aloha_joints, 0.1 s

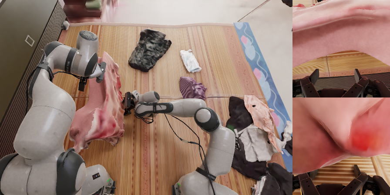R joints -17 77 56 -104 -13 169 -81, 518 220 12, -6 79 -61, 100 9 1, 89. L joints 28 -6 -28 -111 19 99 86, 502 377 387, -11 36 -93, -99 -3 10, 89. Camera 75 5 1134, 44 1 -90, 6 -100 2
[0.492, -0.110, -0.485, -1.945, 0.325, 1.731, 1.496, 1.00, -0.301, 1.349, 0.982, -1.823, -0.228, 2.957, -1.408, 1.00]

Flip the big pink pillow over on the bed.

[0.450, -0.023, -0.543, -1.865, 0.316, 1.641, 1.392, 1.00, -0.372, 1.374, 1.022, -1.874, -0.225, 2.959, -1.435, 0.99]
